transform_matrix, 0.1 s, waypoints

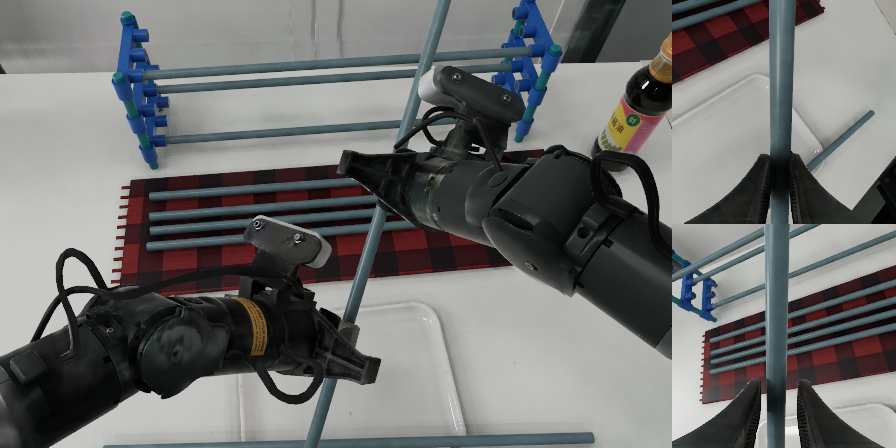R 339 -60 272, 64 30 -71, -6 -90 -43, 22. L 224 -4 191, 30 -59 -75, -54 -75 37, 12. Camera 11 12 717, 54 -3 -84, -3 -100 1
right matrix: 0.766 -0.063 0.639 0.339 -0.320 -0.900 0.296 -0.060 0.557 -0.432 -0.710 0.272; gripper: 0.022
left matrix: 0.785 -0.540 0.302 0.224 -0.292 -0.753 -0.589 -0.004 0.546 0.374 -0.749 0.191; gripper: 0.012

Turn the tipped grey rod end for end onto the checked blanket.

right matrix: 0.769 -0.062 0.636 0.341 -0.320 -0.899 0.299 -0.058 0.553 -0.433 -0.712 0.270; gripper: 0.000
left matrix: 0.790 -0.533 0.303 0.224 -0.285 -0.756 -0.589 -0.004 0.543 0.379 -0.749 0.191; gripper: 0.032
